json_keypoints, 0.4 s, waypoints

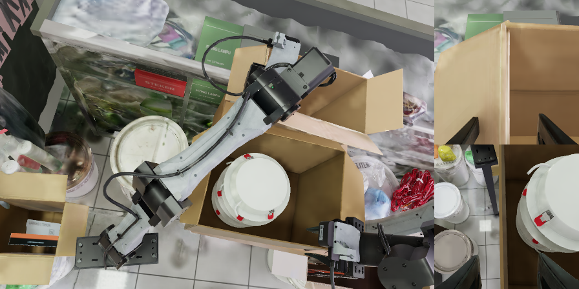R -11 -99 287, 15 62 -77, 98 -21 2, 45. L 356 -32 305, 70 -14 -70, -22 -98 -2, 43. Camera -5 206 892, 31 -19 -93, -6 -98 18
{"right": {"points": [-29.4, -173.9, 378.9, -42.6, -92.0, 286.4, 20.4, -105.8, 287.7]}, "left": {"points": [272.0, -14.5, 389.8, 348.7, -62.1, 304.8, 362.4, -1.1, 306.0]}}

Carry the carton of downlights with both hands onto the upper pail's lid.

{"right": {"points": [-29.3, -173.9, 379.0, -42.3, -92.1, 286.5, 20.2, -105.9, 287.6]}, "left": {"points": [266.5, -9.9, 387.6, 340.5, -54.2, 298.3, 354.9, 7.5, 302.2]}}
